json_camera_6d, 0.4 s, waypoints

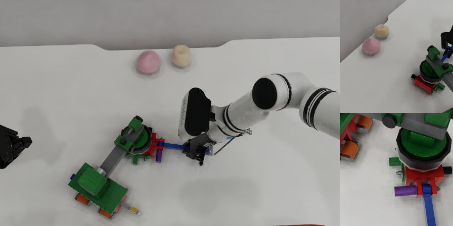R 43 84 818, -40 37 84, 11 -89 44, 10. L -274 56 649, 57 2 82, 52 76 -38, 0. Camera 796, 0 -45 -90
{"right": {"position": [0.043, 0.084, 0.818], "rotation": [-0.908, -0.274, -0.317, 0.113, -0.889, 0.444], "gripper": 0.010}, "left": {"position": [-0.274, 0.056, 0.649], "rotation": [0.632, -0.647, -0.426, 0.525, 0.762, -0.380], "gripper": 0.000}}

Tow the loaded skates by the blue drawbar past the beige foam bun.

{"right": {"position": [0.206, 0.102, 0.808], "rotation": [-0.911, -0.291, -0.292, 0.142, -0.886, 0.442], "gripper": 0.000}, "left": {"position": [-0.274, 0.056, 0.649], "rotation": [0.632, -0.647, -0.426, 0.524, 0.762, -0.380], "gripper": 0.000}}
